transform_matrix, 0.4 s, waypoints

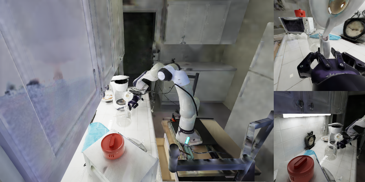R 502 -217 279, 51 81 -27, 84 -54 -2, 52. Camera 454 827 999, -3 -89 -45, -100 4 0
matrix: 0.161 0.842 0.515 0.502 0.223 -0.539 0.812 -0.217 0.961 -0.016 -0.274 0.279; gripper: 0.052

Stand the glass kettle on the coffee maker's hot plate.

matrix: 0.157 0.832 0.532 0.507 0.228 -0.554 0.800 -0.219 0.961 -0.004 -0.277 0.276
